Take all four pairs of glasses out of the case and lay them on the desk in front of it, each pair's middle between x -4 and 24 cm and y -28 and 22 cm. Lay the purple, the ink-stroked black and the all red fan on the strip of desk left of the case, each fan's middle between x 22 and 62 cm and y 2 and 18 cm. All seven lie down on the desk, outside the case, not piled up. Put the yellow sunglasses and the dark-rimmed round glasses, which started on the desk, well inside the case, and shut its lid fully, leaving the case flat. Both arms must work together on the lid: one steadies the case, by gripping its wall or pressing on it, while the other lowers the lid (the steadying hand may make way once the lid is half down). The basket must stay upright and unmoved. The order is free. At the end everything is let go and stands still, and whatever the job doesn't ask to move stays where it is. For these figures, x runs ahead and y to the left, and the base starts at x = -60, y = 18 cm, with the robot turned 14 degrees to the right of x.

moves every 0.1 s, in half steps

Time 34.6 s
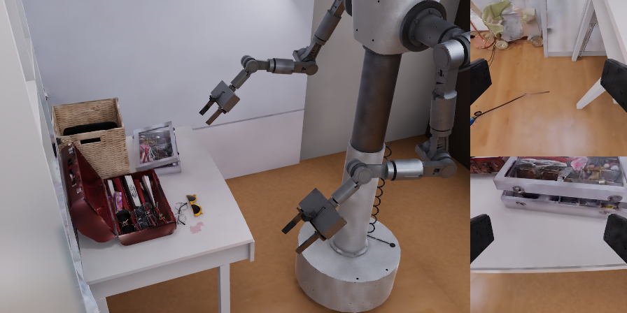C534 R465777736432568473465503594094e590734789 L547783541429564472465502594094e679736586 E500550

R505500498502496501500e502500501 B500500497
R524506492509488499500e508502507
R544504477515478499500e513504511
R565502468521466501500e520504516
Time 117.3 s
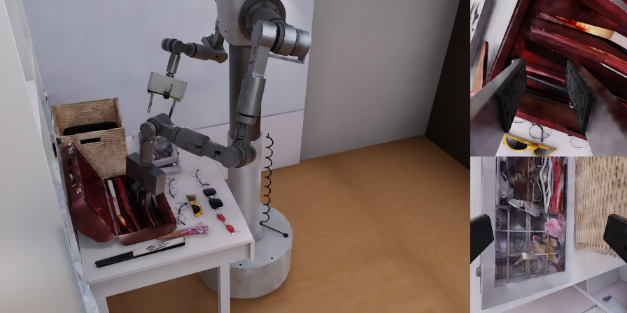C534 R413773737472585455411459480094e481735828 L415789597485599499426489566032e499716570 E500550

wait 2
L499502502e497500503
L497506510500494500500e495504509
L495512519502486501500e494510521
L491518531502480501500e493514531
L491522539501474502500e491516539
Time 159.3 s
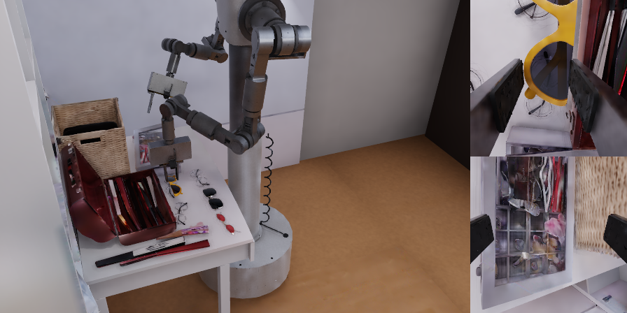C534 R413773737472585455411459480094e482735828 L436798646499600499406499465037e506732617 E500550

L474508509e477492502
L448512516502502501490e451482503
L426514521e432472506
L415514522500504500490e417462508
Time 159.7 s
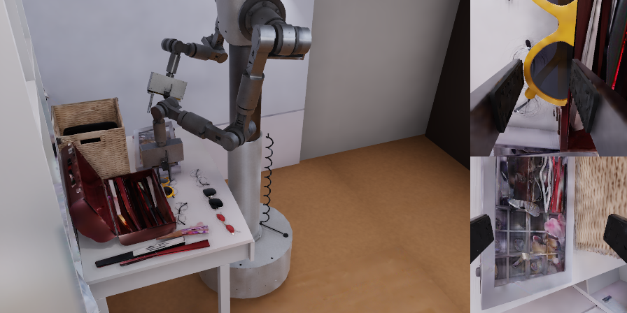C534 R413773737472585455411459480094e481735828 L426802649500600500406500466037e496728618 E500550

L410512518e410454508
L409508514e410448508
L410502508e414444509
L420496502499496502490e424444510
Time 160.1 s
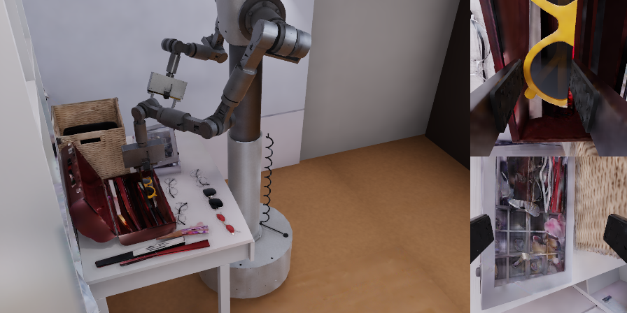C534 R413773737472585455411459480094e481735828 L407804652501600499406500467037e478718620 E500550

L432494499e437450509
L449494496500496500490e452458507
L470492498e472474504
L487496501e490492499
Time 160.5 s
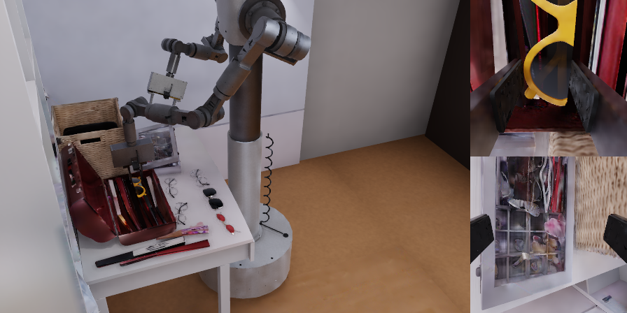C534 R413773737472585455411459480094e481735828 L398803651500600499407500464037e469710621 E500550

hold
hold
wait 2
L500512500
L500524500
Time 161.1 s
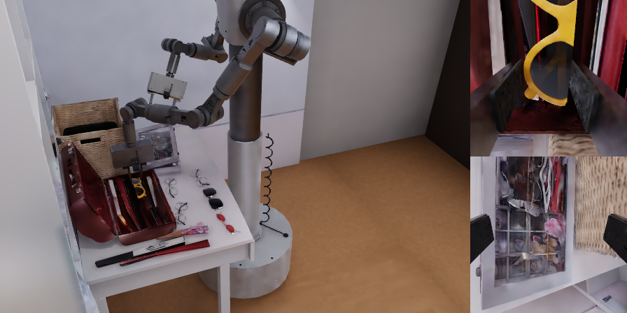C534 R413773737472585455411459480094e481735828 L398805651500600499407500464037e468709622 E500550

L500526500
L500526500
L500528500e491492493
L500526500e490490493
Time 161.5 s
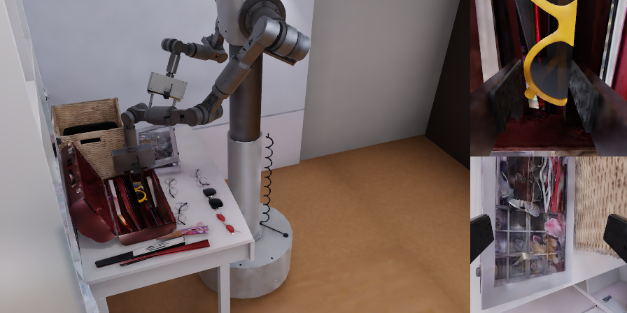C534 R413773737472585455411459480094e481735828 L398810652500600500406500465037e467708623 E500550

L499516498
L498508499
L498504499499500502514
L500500500499500502510
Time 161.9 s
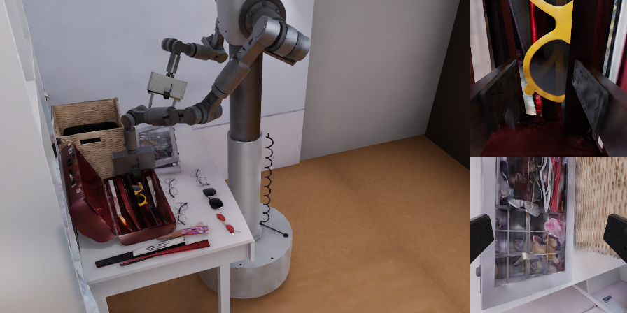C534 R413773737472585455411459480094e481735828 L397812652500600499407499464046e466707622 E500550

hold
hold
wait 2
L500480500
L500460500
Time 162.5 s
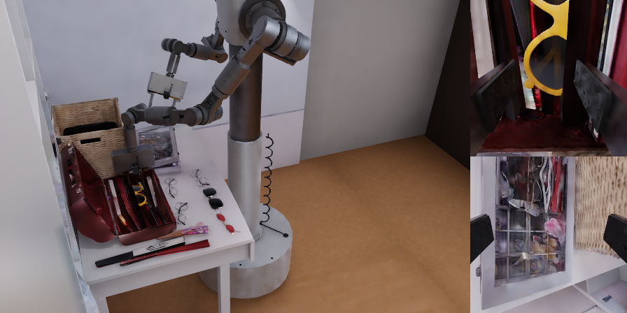C534 R413773737472585455411459480094e481735828 L397808652499600499407499465047e467708621 E500550

L512446495499506502514
L524438490499512504514
L546450478496522505500
L558460473494528507500
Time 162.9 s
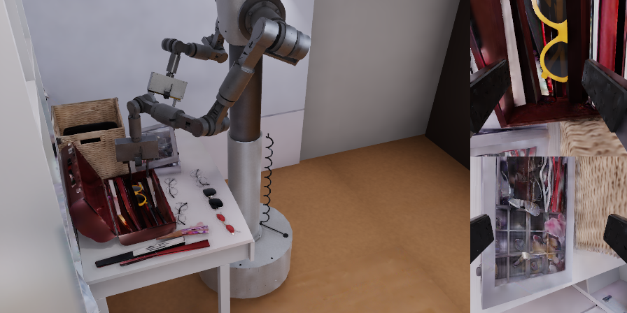C534 R413773737472585455411459480094e482735828 L403796649495600498403495477061e473714612 E500550

L535478485497516503500
L510498493
L500500500
Le507506506
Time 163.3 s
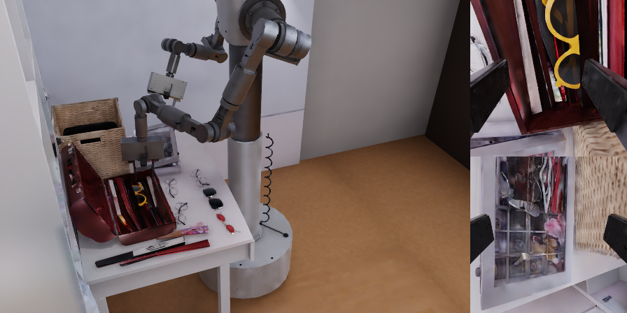C534 R413773737472585455411459480094e481735828 L407795647495600497402494481061e477716608 E500550

hold
hold
hold
hold
L510506494499502502500e514510496
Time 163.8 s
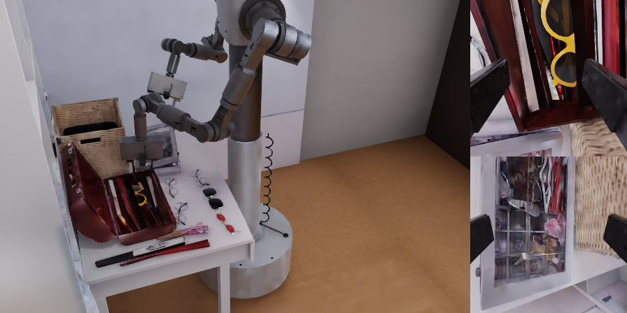C534 R413773737472585455411459480094e481735828 L407795647494600497402494481061e479718608 E500550

L538520482499506502500e543528481
L572534464498510501500e578546466
L603540452497514503500e609556454
L623538447496516505500e631556447
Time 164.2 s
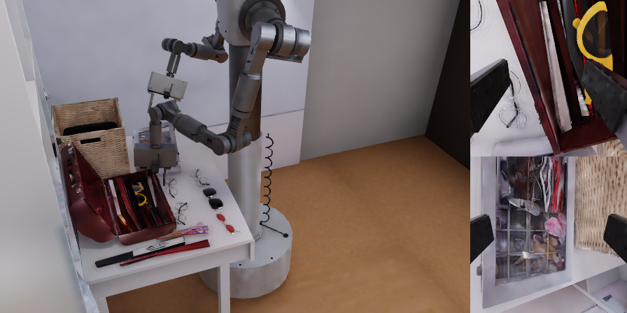C534 R413773738471585455411459480094e482735829 L423801641491600497401491490061e495726601 E500550

L629528447497516503500e637546449
L621516453497514503500e625532454
L599506463497510503500e602518462
L561502475498508501500e562508478
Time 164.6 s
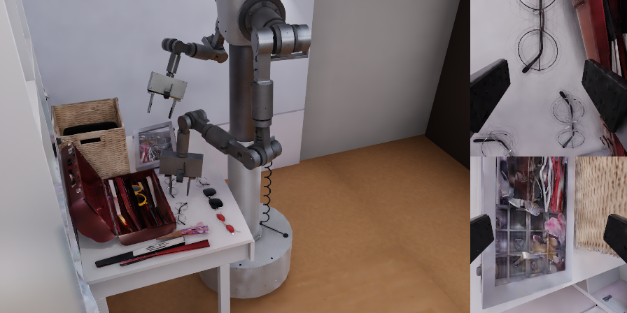C534 R413773737472585455411459480094e482735829 L446804632489599495401489500061e518732592 E500550

L526502489e525504492
L505500497
hold
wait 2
L496512499
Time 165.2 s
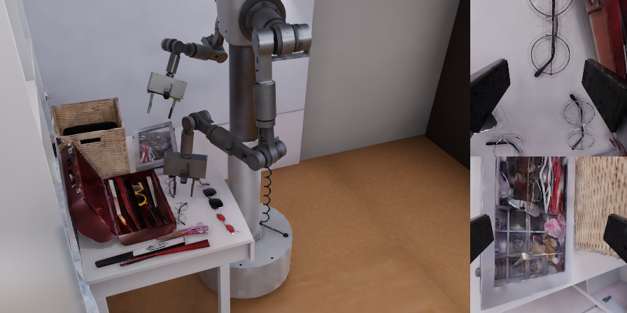C534 R413773737472585455411459480094e481735828 L448804631488599495401488501061e522733591 E500550

L494524498
L495528496
L497522497e511508526
L496520499e512510530
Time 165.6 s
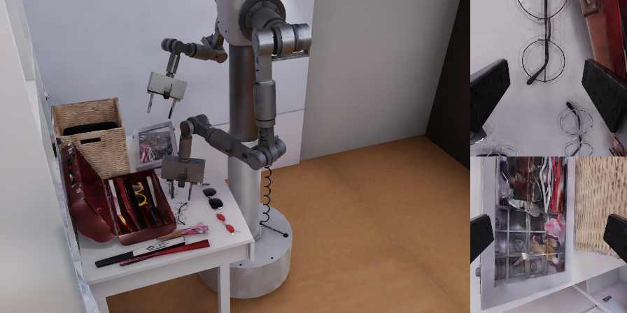C534 R413773737472585455411459480094e481735828 L446809630487599495401488501061e522733593 E500550

L496524501
L494528498
L495522496
L496520499
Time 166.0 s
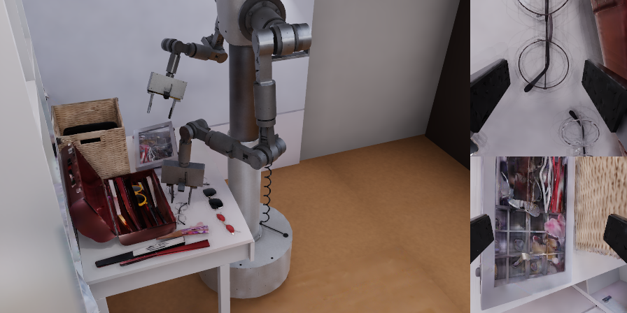C534 R413773737472585455411459480094e481735828 L445814630488599495401488501061e523734595 E500550

L498526499e504504516
L496528499e503504518
L496526499
L498516499
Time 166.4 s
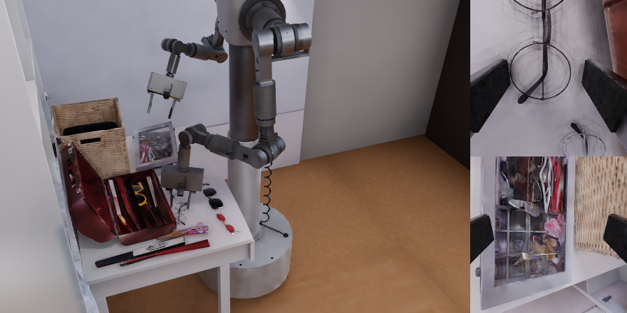C534 R413773737472585455411459480094e481735828 L444819629488599495401488501061e523734597 E500550

L498508499
L499506502
L500504500500500500479
L500502500500498500479
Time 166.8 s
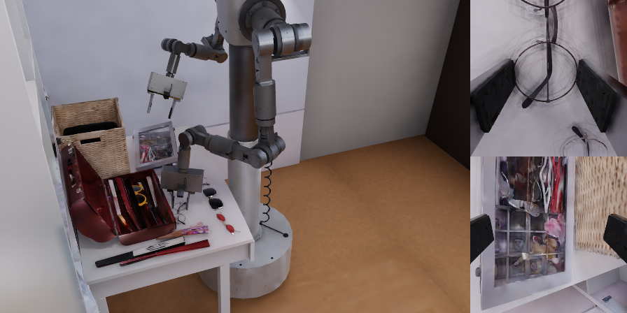C534 R413773737472585455411459480094e481735828 L444820630488599495401488501051e523735597 E500550

L500500500500498500490
L500500500500500500490
L500500500500500500490
L506484502
L512468503
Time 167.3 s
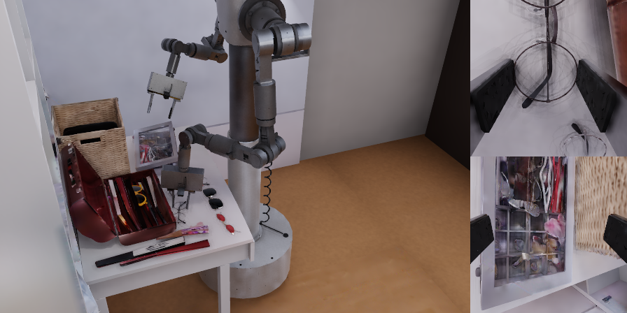C534 R413773737472585455411459480094e481735828 L444819630488599495401488500051e523735597 E500550

L511448505
L508438502
L493436496
L479436492
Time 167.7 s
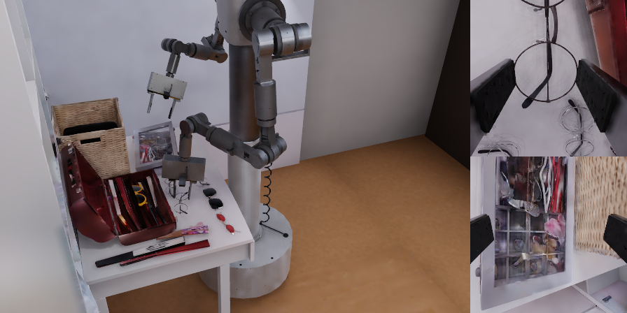C534 R413773737472585455411459480094e481735828 L446806630489599495401489500051e523734597 E500550

L457446484
L438452476
L461472485
L488492497
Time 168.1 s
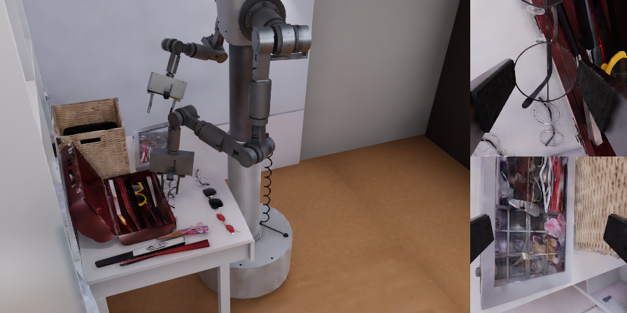C534 R413773737472585455411459480094e481735828 L436797626487599495401487500051e514732595 E500550

hold
hold
hold
L487504494500496500490e489498501
L451516482500484500490e463490504
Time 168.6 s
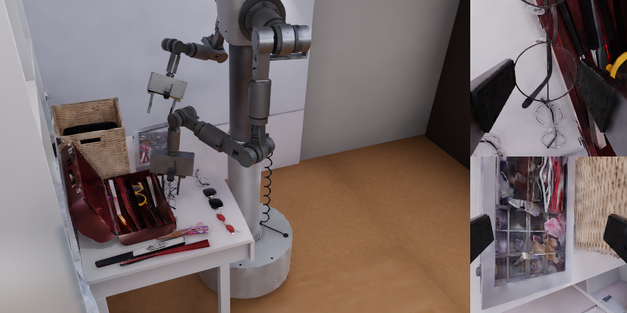C534 R413773737472585455411459480094e481735828 L435799626489599495401488497051e512732595 E500550

L416526468502472501490e437482509
L393524459503464503490e422474511
L393522461505462504490e420470512
L414520467506468502490e432472512
